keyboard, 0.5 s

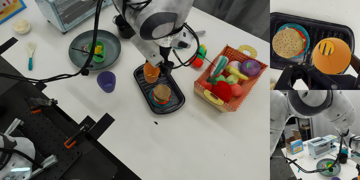R 78 609 404, -12 99 -9, -57 0 82, 83. Camera 684, 0 89 45, 100 0 0

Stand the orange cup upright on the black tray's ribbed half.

> s1 z5
